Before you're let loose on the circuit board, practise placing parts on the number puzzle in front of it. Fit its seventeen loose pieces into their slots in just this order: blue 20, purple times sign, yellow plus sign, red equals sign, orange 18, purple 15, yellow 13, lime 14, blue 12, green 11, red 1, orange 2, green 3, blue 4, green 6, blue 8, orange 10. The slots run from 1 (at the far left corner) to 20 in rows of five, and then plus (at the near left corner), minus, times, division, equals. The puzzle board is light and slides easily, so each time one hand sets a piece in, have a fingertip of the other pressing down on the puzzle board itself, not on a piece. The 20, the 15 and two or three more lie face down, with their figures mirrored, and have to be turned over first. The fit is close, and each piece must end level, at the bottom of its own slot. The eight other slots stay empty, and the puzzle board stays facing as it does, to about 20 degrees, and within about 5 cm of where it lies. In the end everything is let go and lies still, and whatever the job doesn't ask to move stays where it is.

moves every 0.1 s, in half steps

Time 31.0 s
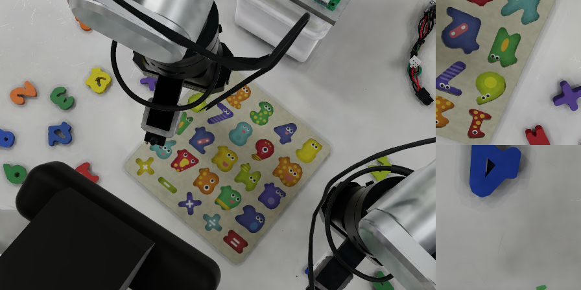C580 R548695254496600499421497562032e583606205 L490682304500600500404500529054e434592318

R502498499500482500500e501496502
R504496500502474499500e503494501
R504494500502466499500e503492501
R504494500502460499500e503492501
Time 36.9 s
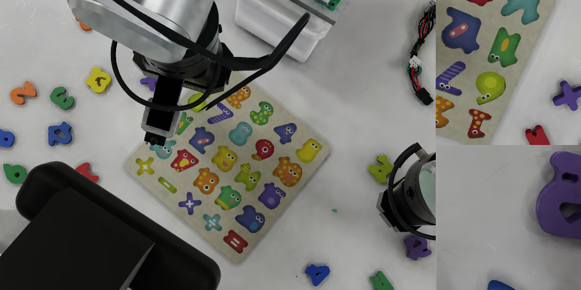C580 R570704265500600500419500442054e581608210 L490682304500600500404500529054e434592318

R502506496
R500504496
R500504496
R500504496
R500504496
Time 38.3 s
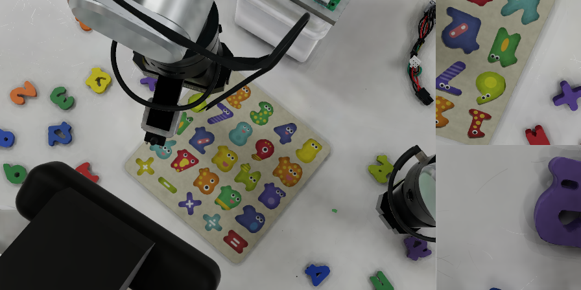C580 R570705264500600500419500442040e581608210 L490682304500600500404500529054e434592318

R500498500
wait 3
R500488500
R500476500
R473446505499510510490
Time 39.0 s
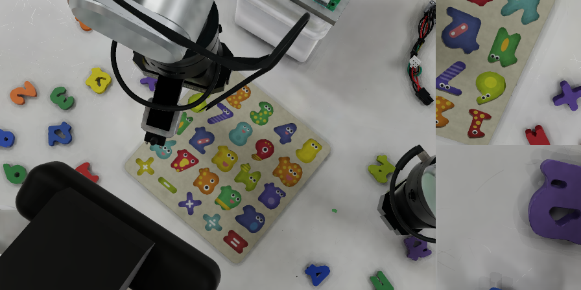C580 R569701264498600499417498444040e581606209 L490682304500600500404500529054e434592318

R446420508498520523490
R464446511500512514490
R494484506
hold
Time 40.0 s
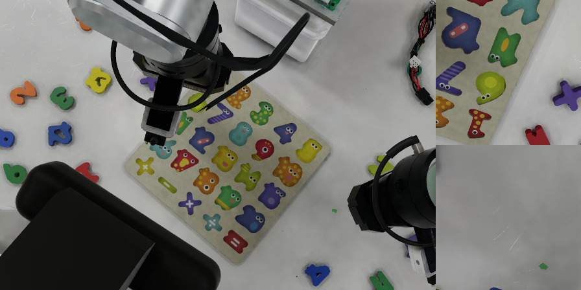C580 R552694262474596498411475463040e582606207 L490682304500600500404500529054e434592318

R391500476485538545490e492526484
R378488479481544549490e491530482
R377476485477550554490e489532479
R378464489473552559490e487534475
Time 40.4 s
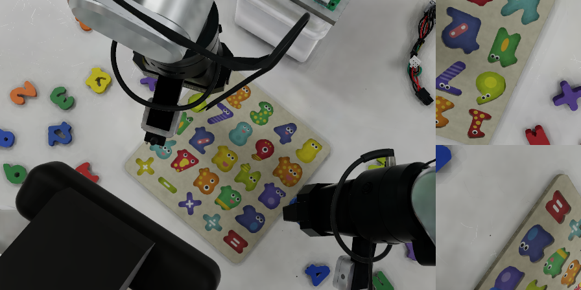C580 R527690258439580500420439499040e581611203 L490682304500600500404500529054e434592318

R384454495469554560490e486534474
R394444505465556560490e485534472
R409436512458556562490e484534470
R426432521456556561490e483532468
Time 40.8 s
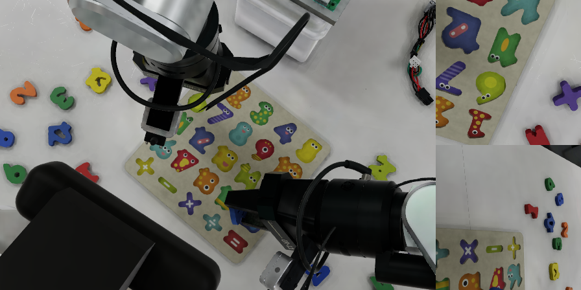C580 R506678260413547513463419546040e578618197 L490682304500600500404500529054e434592318

R443432526455552559490e481530467
R460436530456548558490e481528467
R476442534457546555490e481526467
R490450532458540550490e483522468
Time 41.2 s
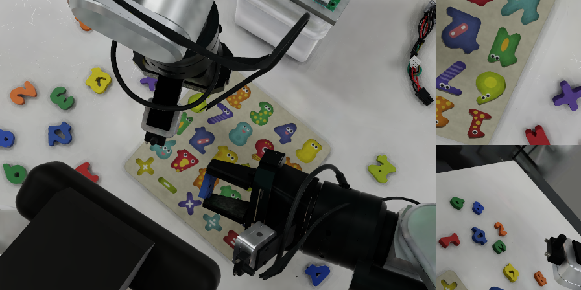C580 R499665266408517534516435574040e574624190 L490682304500600500404500529054e434592318

R500460531463534547490e485518472
R507468526467530542490e485514476
R509478522471524532490e489512479
R508484516481516522490e492508484
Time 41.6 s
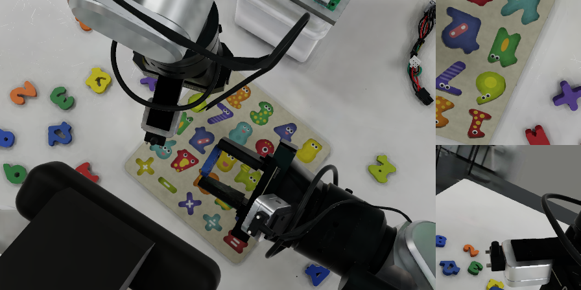C580 R500659271413502550545461580040e571626186 L490682304500600500404500529054e434592318

R505490508490510514490e495504492
R502498503497504507490e498502497
hold
hold
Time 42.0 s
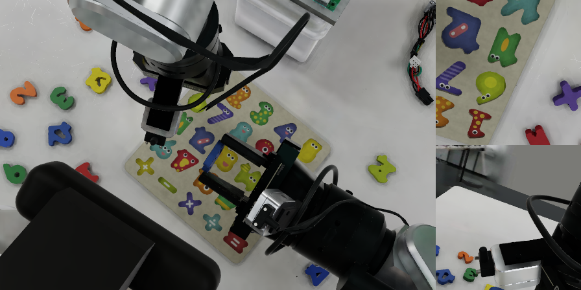C580 R500658272415500552549465580040e571627185 L490682304500600500404500529054e433592318

hold
hold
L487502491492494503500e487504501
L456504471474482504500e456512502
L420502448455466507500e419518499
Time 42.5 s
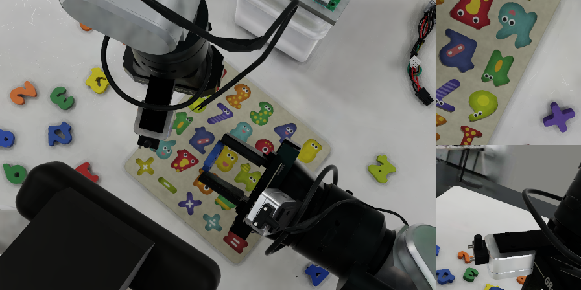C580 R500658272415500552549465580040e571627185 L485682300498599487402501521054e428593318

L406492436444458509500e397518494
L411478438446458508500e395512488
L430472452455462504500e411502485
L456480471472474504500e440498488
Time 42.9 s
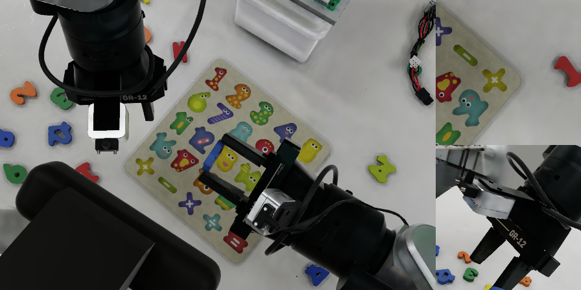C580 R500658272415500552549465580040e571627185 L469678289502589455400499494054e410595317

L483492487489490502500e475500494
L497496495
hold
hold
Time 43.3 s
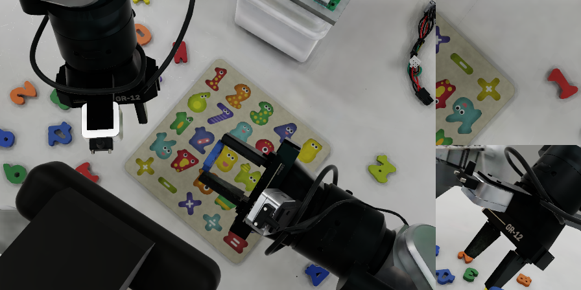C580 R500658272415500552549465580040e571627185 L468677288503588452400499492054e408595316

hold
L501498494496496500500e496504498
L507498474484486501500e492516495
L516494450471472502500e488530489
L525488430457462503500e481544481
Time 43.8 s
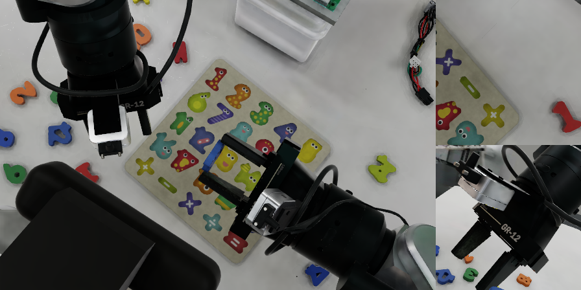C580 R500658272415500552549465580040e571627185 L470676281509580441402495479054e405599314

L535480424446452503500e476554473
L543470426437442504500e470560464
L548460441432436508500e462562455
L549454465428434510500e460562447
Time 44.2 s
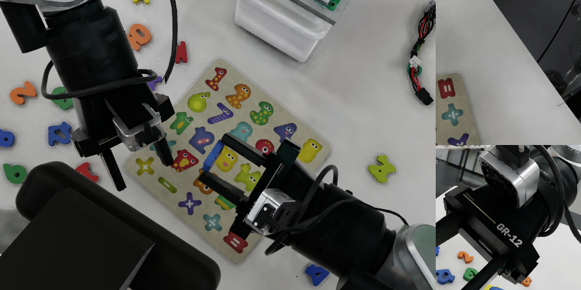C580 R500658272415500552549465580040e571627185 L480668268537548420419474447054e399610306

L546454490425432509500e456558441
L537458517427432508500e453550437
L524466539433436509500e454542434
L514476553440442509500e459532438
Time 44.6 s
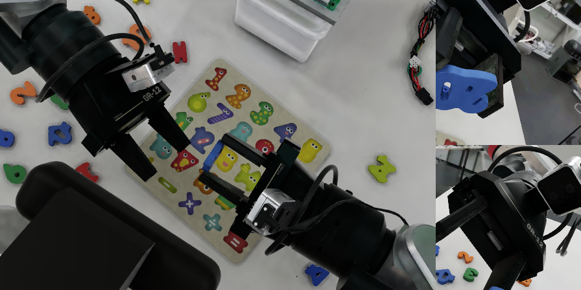C580 R500658272415500552549465580040e571627185 L487660272571512431450439438054e391620295

L503486554449450506500e464522447
L496494547463462505500e473514458
L494498532478476502500e483508473
L497498514491490501500e493504488
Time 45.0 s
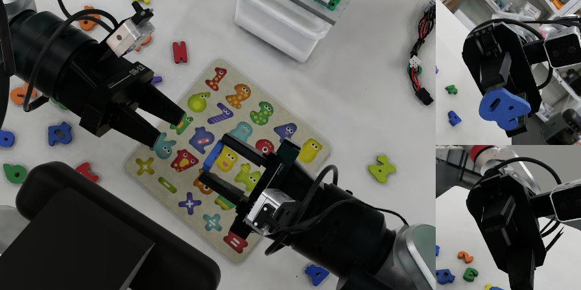C580 R500658272415500552549465580040e571627185 L486658280585500447465425444054e386623287

L500500504
hold
hold
hold
L530504484e513512501
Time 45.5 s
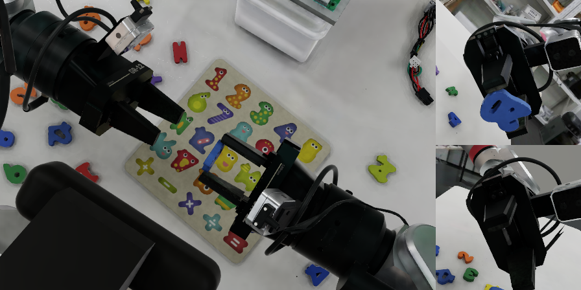C580 R500658272415500552549465580040e571627185 L488658280585500448466424444054e386624287

L582502451498498501500e538528504
L594496436e545532505
L548492460e527518505
L510498489
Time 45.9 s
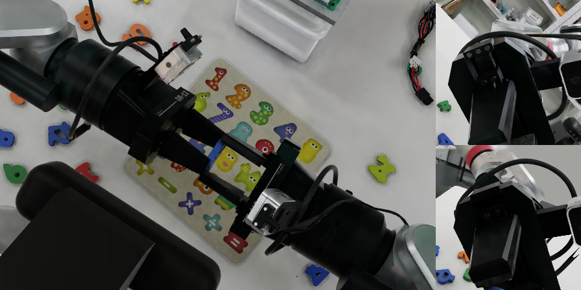C580 R500658272415500552549465580040e571627185 L500658272586500449467424445054e392628287

hold
hold
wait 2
L500500500500502500477
L500500500500500500477
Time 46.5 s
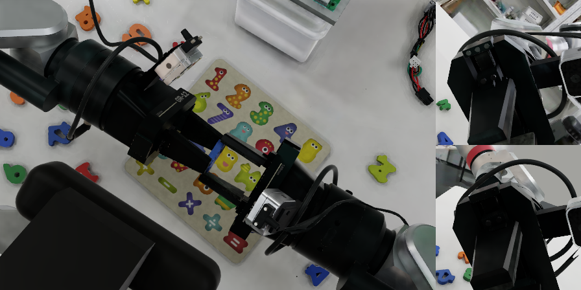C580 R500658272415500552549465580040e571627185 L500658272585500448466424445043e392628288

L500502500500500500488
L500500500500500500490
L500500500500500500490
L500500500500500500490
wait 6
R500500500500500500514
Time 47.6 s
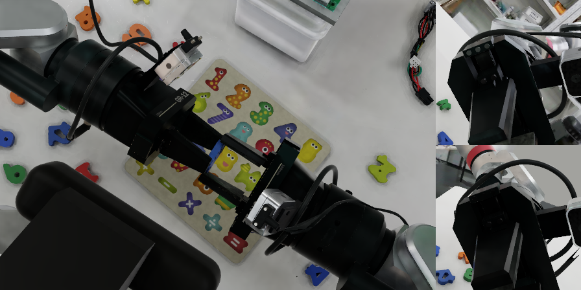C580 R500658272415500552549465580041e571627185 L500658272586500448466424445043e392628288

R500500500500500500508
R500500500500500500505
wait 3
R503500498 L498500501
R505500497 L497500502
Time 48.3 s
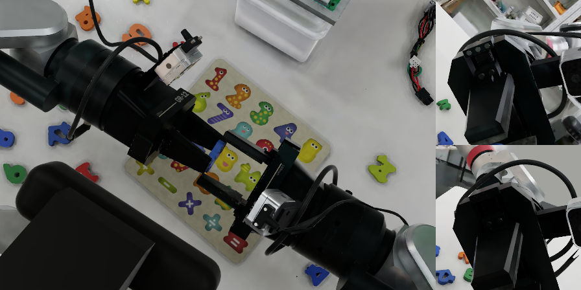C580 R500658272415500552549465580048e571627185 L500658272585500448466424445043e392628288

R505500497 L495500503
R506500499 L496500505
R505500497 L496500505
R505500497 L496500505
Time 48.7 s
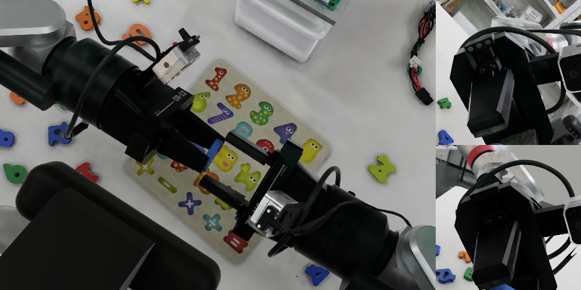C580 R501658271415500552549465580048e571627185 L499658272585500448466424445043e392627288

R507500496499502498460 L494500506
R507500496500502500460 L494500506
R505500497498500501466 L496498505
R505500497498500501485 L496498505
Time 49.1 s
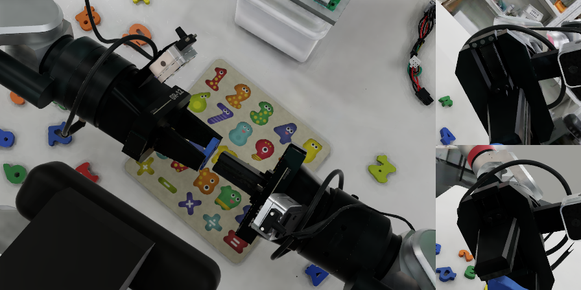C580 R502658271415500552549466580000e571626184 L499658273585501448466424444043e391627288

R506500499 L494498506
R505500497 L496496505
R503502498 L498496504
L499496503
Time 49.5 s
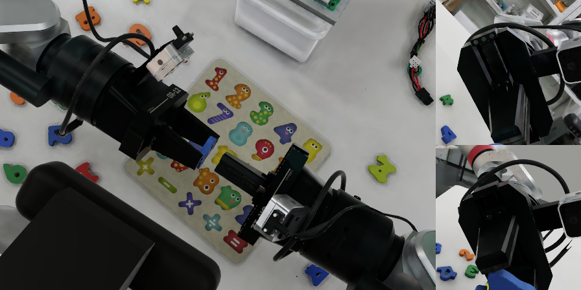C580 R502658270415500552549466580000e572626184 L498658273585501448466424444043e391627288

L501496502
L501496502
L501496502
hold
R503506501499498498500e500500504
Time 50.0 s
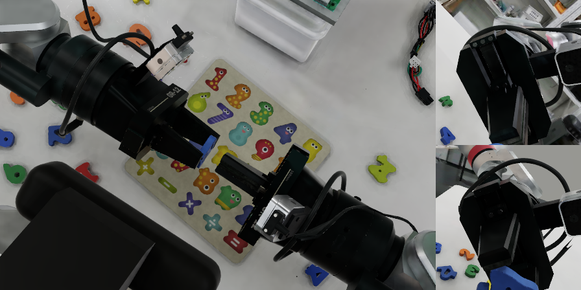C580 R503658270415500552549466580000e572626184 L498658273585500448466424445043e391627288

R508526505497494495500e501502516
R514550508491490489500e501504532
R520572509483486485500e502502544
R531586509480482479500e500502557
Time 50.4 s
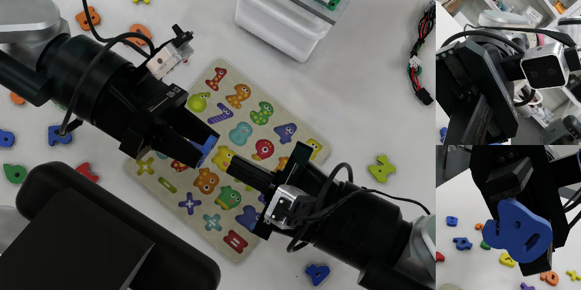C580 R507670271411512545540470587000e572626191 L498658274585500448466424445043e391627288

R541596509475480475500e498500565
R554598506470482471500e499494569
R561592504469484470500e497490570
R570580503466486469500e495488567
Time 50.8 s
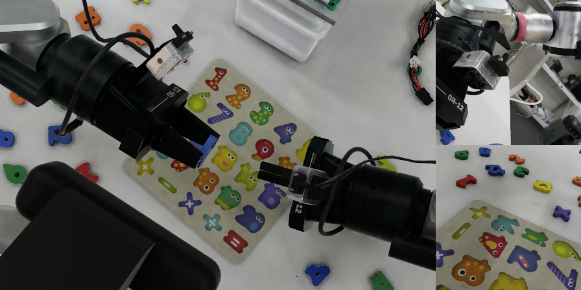C580 R518690272412538528524485596000e571625204 L498658274585500448466424445042e391627288

R574566501468488471500e493486564
R569548501474492474500e494486554
R554534499479494478500e495488541
R533518500487496487500e495492527
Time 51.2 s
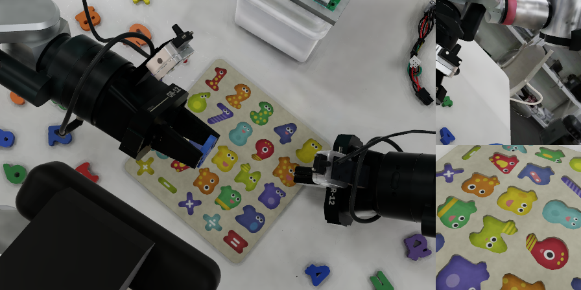C580 R531699272419556515518499598000e570623213 L498658274585500448466424445042e391627288

R513506501495498496500e497496511
hold
hold
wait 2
L500488500
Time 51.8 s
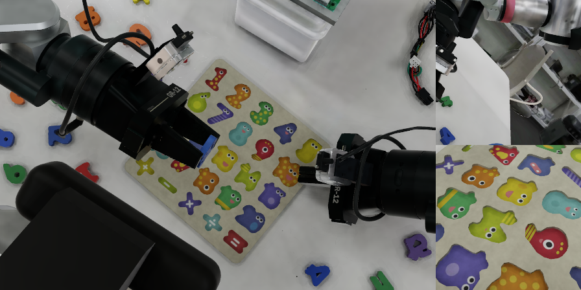C580 R532699272419557514517500599000e570623215 L498657273585500448466424445042e391626288

L500478500
L510450489507516500490
L518426477512530500490
L525412472518536498490
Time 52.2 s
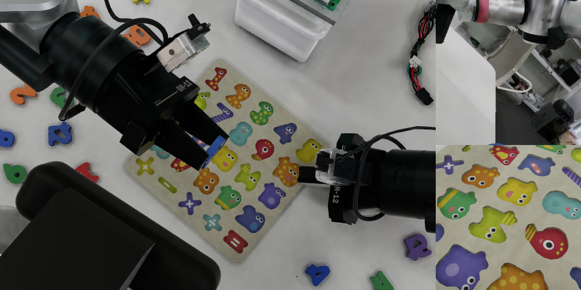C580 R532699272419557514517500599000e570623215 L500645271578502438459426447042e393621296

L523416469518536498490
L522416472518538496490
L522416472519538497490
L515452483513522499490
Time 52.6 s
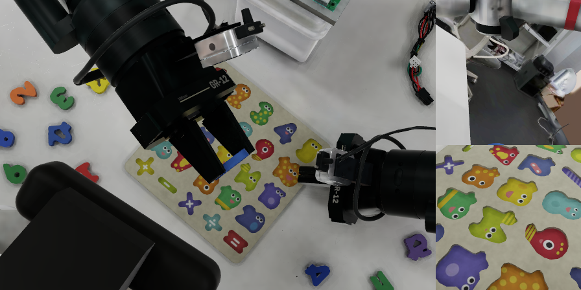C580 R532699272419557514517500599000e570623215 L505628265561508421446432451042e403613307

L506488494506506499490
L499508498
L498506501
L500506500
L500506500
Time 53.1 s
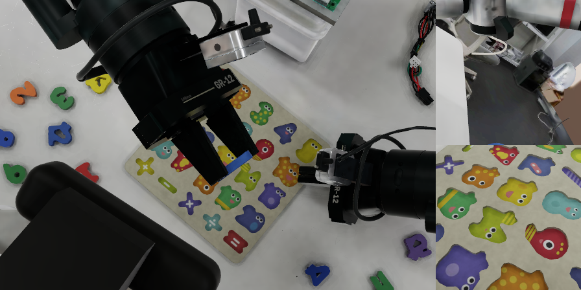C580 R532699272419557514517500599000e570623215 L505628265560509420445432451042e404612308

L500504500
hold
L501506497503502501490e504502500
L503516486506506501490e513506501
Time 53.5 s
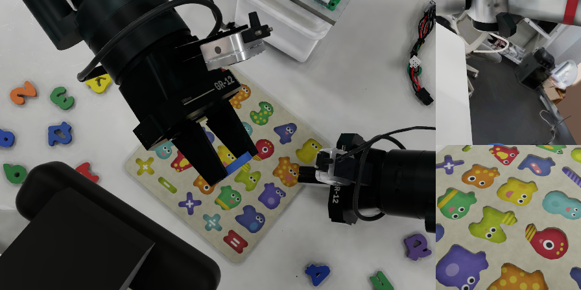C580 R532699272419557514517500599000e570623215 L505629264559511420445433450042e405613308

L504530469508514502490e528510504
L506544454513520501490e543516504
L508558441520526502490e554518504
L507570432525532503490e568518502
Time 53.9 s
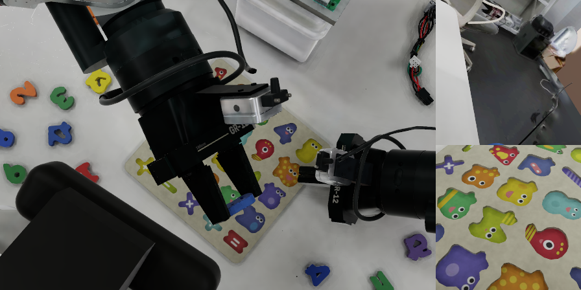C580 R532699272419557514517500599000e570623215 L506640254546522414438438452042e414615309

L504582427531538504490e579516502
L498592426538542504490e589512499
L493600429543546504490e594506495
L488606439549548502490e600500489
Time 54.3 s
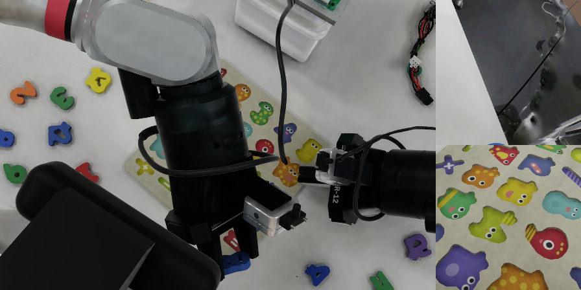C580 R532699272419557514517500599000e570623215 L505661240518548414426449456042e432618308

L484610456554550499490e602494486
L485608476557552497490e602488478
L489606497562552497490e601484472
L497596518564550493490e597478467
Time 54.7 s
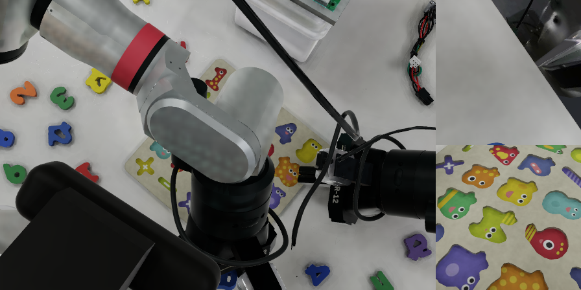C580 R532699272419557514517500599000e570623215 L502684237492581441411468468042e452616303

L506584536565550490490e589474465
L517570553564548488490e582474461
L527552558560544486490e570474461
L536536560554538485490e559474463
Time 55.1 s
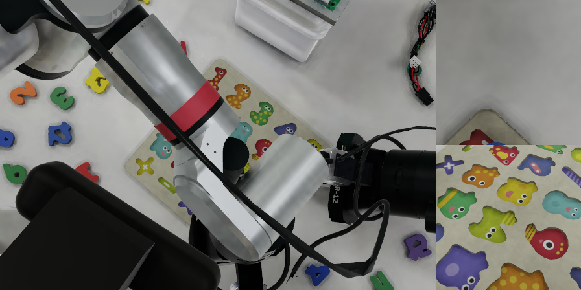C580 R532699272419557514517500599000e570623215 L506698248488598486402486489042e468611296

L538522557547532485490e550476466
L535512549538526486490e537480472
L530504536529520489490e527486479
L520500521517512494490e517492485
